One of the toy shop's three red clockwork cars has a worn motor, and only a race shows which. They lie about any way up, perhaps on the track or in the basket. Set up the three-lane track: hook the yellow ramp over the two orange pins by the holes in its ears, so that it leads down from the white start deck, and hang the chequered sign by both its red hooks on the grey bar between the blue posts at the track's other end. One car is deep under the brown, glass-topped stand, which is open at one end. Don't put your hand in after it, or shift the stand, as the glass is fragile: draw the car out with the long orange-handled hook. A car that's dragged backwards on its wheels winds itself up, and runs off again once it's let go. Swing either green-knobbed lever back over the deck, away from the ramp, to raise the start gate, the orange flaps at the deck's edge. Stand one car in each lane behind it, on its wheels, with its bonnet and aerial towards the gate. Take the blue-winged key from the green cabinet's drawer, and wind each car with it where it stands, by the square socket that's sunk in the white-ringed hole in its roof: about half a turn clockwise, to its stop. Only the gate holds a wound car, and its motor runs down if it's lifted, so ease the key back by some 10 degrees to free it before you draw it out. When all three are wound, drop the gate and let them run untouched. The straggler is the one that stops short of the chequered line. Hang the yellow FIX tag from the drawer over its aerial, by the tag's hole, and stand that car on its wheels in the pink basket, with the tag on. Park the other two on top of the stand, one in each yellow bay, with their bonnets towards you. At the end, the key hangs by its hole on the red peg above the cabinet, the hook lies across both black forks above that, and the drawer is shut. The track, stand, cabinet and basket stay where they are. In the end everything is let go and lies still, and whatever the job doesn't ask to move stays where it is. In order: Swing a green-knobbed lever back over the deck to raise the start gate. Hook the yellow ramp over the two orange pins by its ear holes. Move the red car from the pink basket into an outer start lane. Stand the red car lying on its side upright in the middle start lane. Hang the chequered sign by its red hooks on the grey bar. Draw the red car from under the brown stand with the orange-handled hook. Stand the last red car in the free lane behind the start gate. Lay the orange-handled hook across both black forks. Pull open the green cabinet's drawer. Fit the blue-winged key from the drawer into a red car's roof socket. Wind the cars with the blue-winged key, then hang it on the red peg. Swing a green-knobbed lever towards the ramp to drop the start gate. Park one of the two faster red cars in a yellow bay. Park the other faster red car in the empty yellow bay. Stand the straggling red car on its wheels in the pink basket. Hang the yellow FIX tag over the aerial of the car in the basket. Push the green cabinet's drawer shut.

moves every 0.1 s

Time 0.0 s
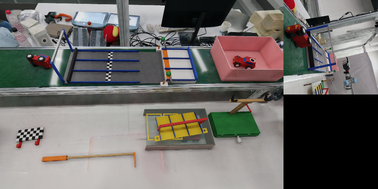C559 R662593400407475526527497596096 L320599382593471525473496596096

R475505493498498491491 L515504501500502515500
R449511485496496481491 L530507501499504530500
R430514480495494474490 L542508502499505541493
R431514480495494475494 L542507502499505540493
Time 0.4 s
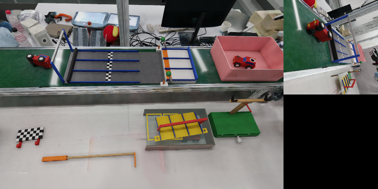C559 R645597395402499522522497597082 L331602382598507521480489597093

R430513481495494475491 L542508502499505540500
R430513480494494475494 L541507502499506540500
R430513481494494475492 L542507502499506540496
R430513480495494475494 L542507502499506540500
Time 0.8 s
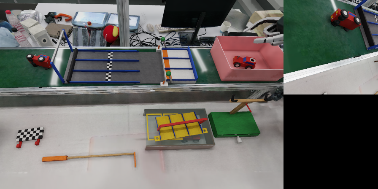C559 R623602388405528515515498599067 L344606383586550514492484598088

R429513480495494475492 L542508501499506540500
R430512480495494474494 L543509501499506540500
R430512481495494475491 L544509502499506540495
R430512480495494475494 L544508502499506540495
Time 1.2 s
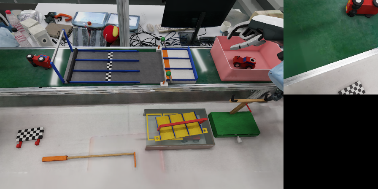C559 R594608380421561504507502600047 L361610383545589508509487599081

R429513480495494475492 L544508502499506540500
R429512480495494475494 L543508502499506540500
R430513481495494475492 L543509502499505540495
R430513481495495475493 L543509502499505540495
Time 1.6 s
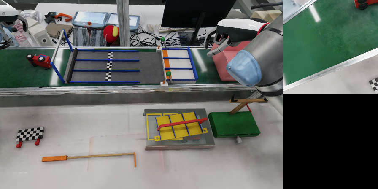C559 R569613373444583494501507600030 L376613384495600504520497598074

R430513481495494475491 L529506501500504525500
R430513480495494475494 L513502501500502511500
R430513480495494475493
R430513480495495475494
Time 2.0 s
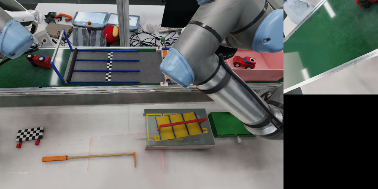C559 R547618366471595486498514599014 L381614384479598504522500597073

R430512480495494475491
R430512480494494475494 L502500500
R455507487497496484500
R481502495499499493500
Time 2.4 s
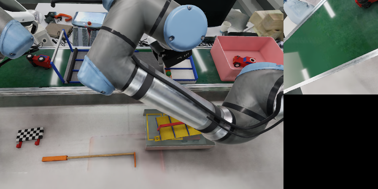C559 R523622360501598479496521598000 L381614384479598504522500597073

hold
hold
hold
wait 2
R503514500
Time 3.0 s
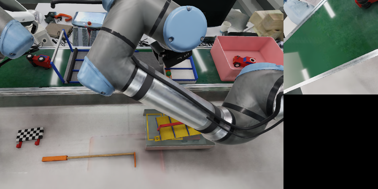C559 R523622360501598479497521598000 L381614384479598505523500597073

R508529500
R511540500
R511540500
R508535500
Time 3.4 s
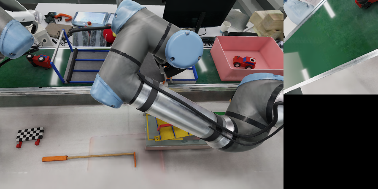C559 R526634360501598479497521598000 L381614384479598505523500597073

R506530500
R503516500
R502508500
hold
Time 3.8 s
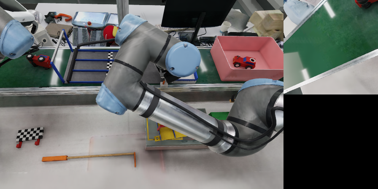C559 R527641360501598479497521598000 L381614384479598505523500597073

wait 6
R506497500
R512494500
R521489500
R524486502
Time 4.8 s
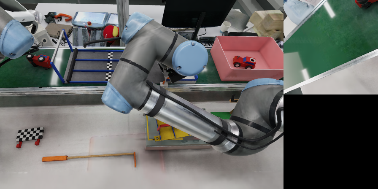C559 R532639359501598479497521598000 L381614384479598505523500597073

R528487502
R529489502
R531494501
R531498501
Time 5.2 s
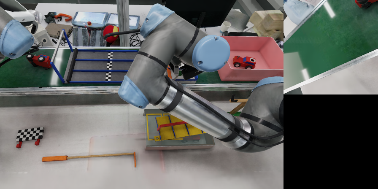C559 R542636360501598479497521598000 L381614384479598505523500597073

R530504501
R530507502
R525509502
R521510502
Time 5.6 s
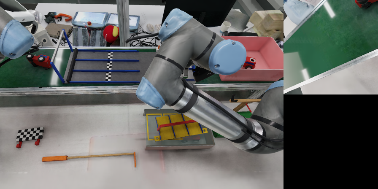C559 R552639360501598479497521598000 L381614384479598505523500597073

R514508501
R510506501
R505502501
R502500501
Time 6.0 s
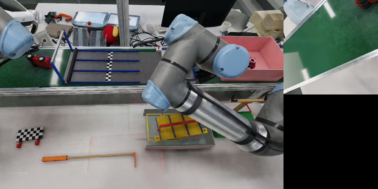C559 R555642360501598479497521598000 L381614384479598505523500597072

hold
hold
R498481500
R495464499
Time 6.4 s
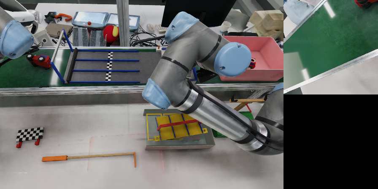C559 R555638360502598479497521598000 L381614384479598505523500597072

R494465490502500502514
R495479481503499504509
R498507462507497506511
R500525450508496507511
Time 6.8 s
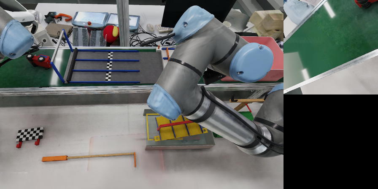C559 R554633351497599485494515599006 L381614384479598505523500597072

R501537441510495508516
R502537442510496509513
R501537441510495509516
R501537441510496509513
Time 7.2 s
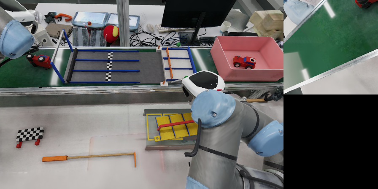C559 R554646330486599497487501599021 L381614384479598505523500597072

R501538448508496508514
R501539454507497507511
R501525474504498504508
R500511488502499501505
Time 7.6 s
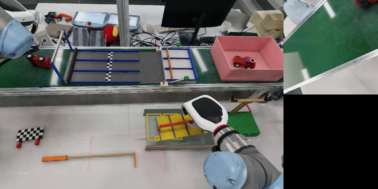C559 R555658316479598505484492598029 L381614384479598505523500597072

R499500500500500500505
R499500500500500500505
R499500500500500500505
R500500500500500500505
R500501500500500500505
R500516498500500500505
R500532497500500500505
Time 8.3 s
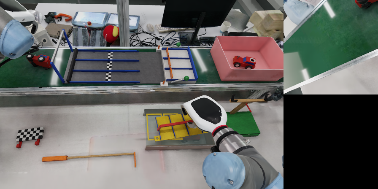C559 R554659316478598505484492598029 L381614384479598505523500597072

R500535497500500500505
R500526499500500500505
R500512500500500500505
R500505499500500500505
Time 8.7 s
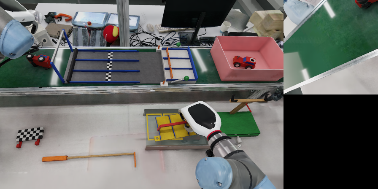C559 R555669315479598505484492598029 L381614384479598505523500597072

R500500499500500500505
R500500499500500500505
R500500500500500500505
R500500500500500500505
R500500500500500500466
R500500500500500500466
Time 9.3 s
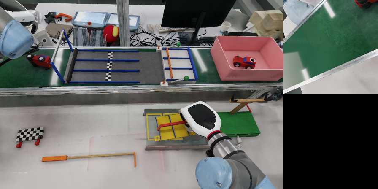C559 R554669315478598505484492598010 L381614384479598505523500597072

R500500500500500500495
hold
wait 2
R500485500
R500470500
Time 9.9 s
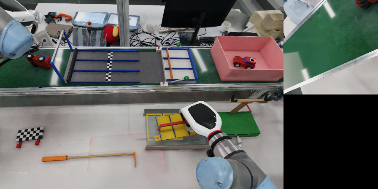C559 R555667315479598505484492598010 L381614384479598505523500597072

R501453504502499500497
R502448508503497501497
R504440514504495501497
R505435518505494501497
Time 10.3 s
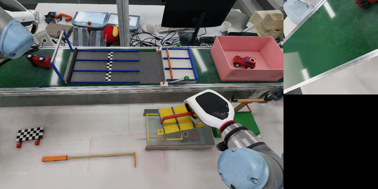C559 R556647318478597507480488597010 L381614384479598505523500597072

R504433521506493500497
R503434522506492501497
R498443526505489500497
R494450530504487500497
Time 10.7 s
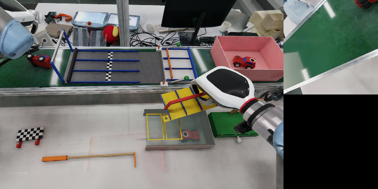C559 R556625327476596511468481593010 L381614384479598505523500597072

R485463536502481498497
R479471540501478498497
R470486549499472496497
R464496552497469496497
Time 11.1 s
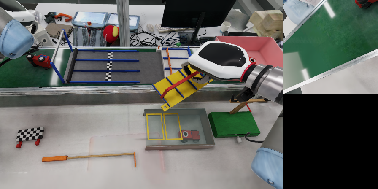C559 R547616342477597504441483579010 L381614384479598505523500597072

R461502556496467495497
R459503556496466495497
R458505557496466494497
R458505557496466494497
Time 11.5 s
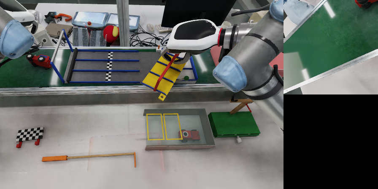C559 R532618363485598489412492547010 L381614384479598505523500597072

R457506556496467494497
R458505556496468494497
R464508552496470494497
R470509548496472494497
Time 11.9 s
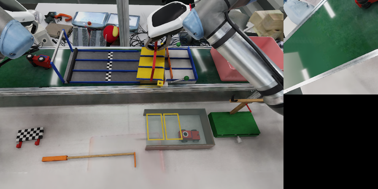C559 R518621381497598481401500513010 L381614384479598505523500597072

R495518530498483496497
R517523516499492498497
R521517503
R510507503
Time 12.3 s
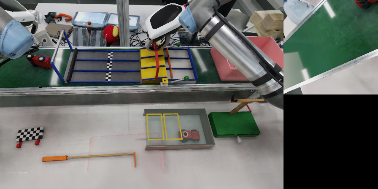C559 R520629389504598479400504498010 L381614384479598505523500597072

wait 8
R499500500501500501497
R497500501501500502497
R497500501
hold
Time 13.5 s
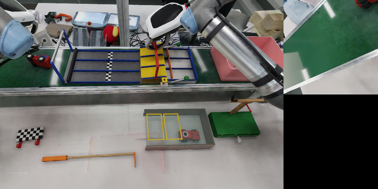C559 R520628389502598480400502498010 L381614384479598505523500597072

R500506499
R500510499
R500513499
R499514499
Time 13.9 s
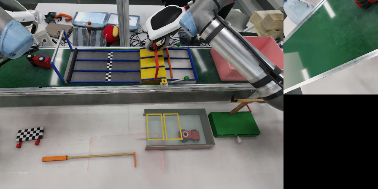C559 R520631389502598480400502498010 L381614384479598505523500597072

R499513499
R500512498
R500507499
R500505499
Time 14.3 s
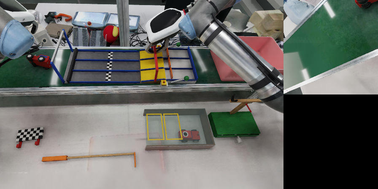C559 R520634390502598480400502498010 L381614384479598505523500597072

R500503499
R499502498
R499502498
R500501498
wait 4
R500501499500500500534
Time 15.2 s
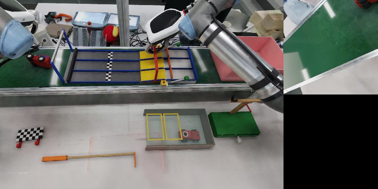C559 R520634389502598480400502498010 L381614384479598505523500597072

R500501499500500500534
R500501499500500500519
R500500500500500500506
R500500500500500500505
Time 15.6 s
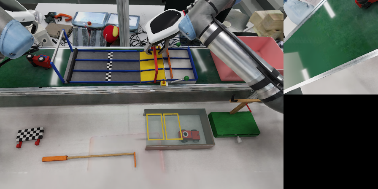C559 R520634389502598480400502498027 L381614384479598505523500597072

R500500500500500500505
R500500500500500500505
R500500500500500500505
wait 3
R500488500
R500476500
R509463501500504501500
R518458503500508502500
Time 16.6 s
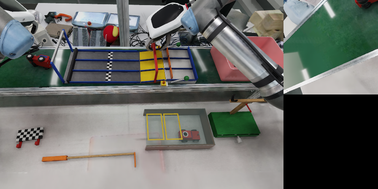C559 R521626389501598480400501500027 L381614384479598505523500597072

R542467504499518503500
R560479505499525504500
R573487505499530505500
R573487505499529505500
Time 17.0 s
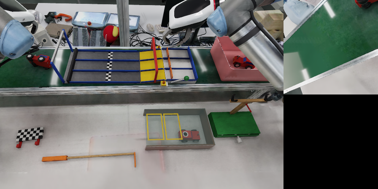C559 R542618390490597480405496531027 L381614384479598505523500597072

R572486505498529505500
R571486505498530505500
R571488505498530506500
R572491504499530505500
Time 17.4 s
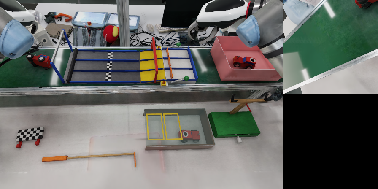C559 R564614391478596483420492560027 L381614384479598505523500597072

R571496504499529505506
R571499504499529505506
R570506505498529506509
R570509505498529505509
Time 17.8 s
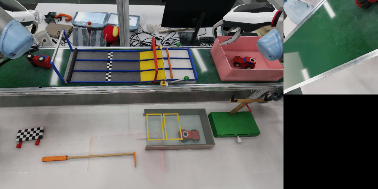C559 R593615393465593492453489587031 L381614384479598505523500597072

R569515504498529505511
R569518504499528505510
R568522504499528505512
R567523504498528505510
